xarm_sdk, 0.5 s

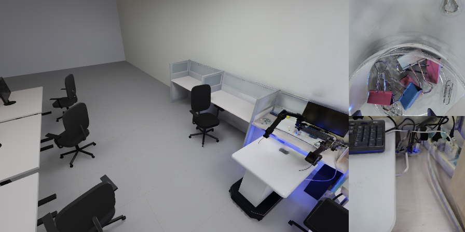R 239 -312 191, 94 -4 -34, -4 -100 0, 70. L 374 75 135, 27 -16 -95, -72 -69 -9, 47. Camera -2172 -513 1573, 46 71 -54, 84 -55 0
right.set_servo_cartesian([239.2, -311.9, 190.5, -179.7, -70.4, -2.5])
right.set_gripper_position(674)
left.set_servo_cartesian([374.2, 75.3, 135.2, -174.7, -17.5, -47.9])
left.set_gripper_position(452)

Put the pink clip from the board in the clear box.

right.set_servo_cartesian([239.2, -312.1, 190.5, -179.6, -70.5, -2.7])
left.set_servo_cartesian([334.1, 172.0, 178.1, -174.0, -32.2, -37.9])
left.set_gripper_position(849)
